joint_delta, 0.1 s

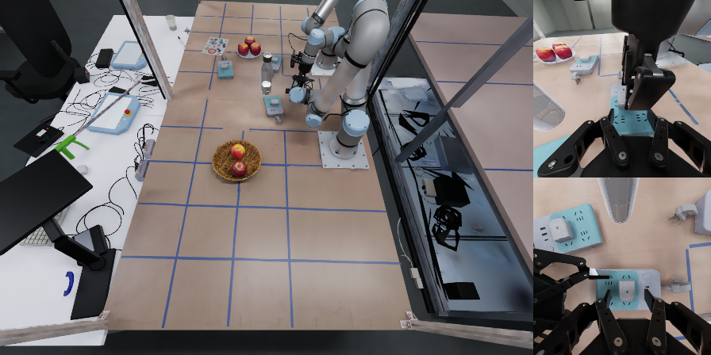R joints 127 -95 141 -143 -97 43, 223 -70 66, 14 -1 -99, -11 -99 0, 68. L joints -100 -102 -151 -19 36 93, 227 -24 59, -17 -80 -58, -98 20 0, 68. Camera 445 1128 1024, -3 -49 -87, -100 -1 4

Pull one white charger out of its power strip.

R498510504487500499499 L493480501526499488501
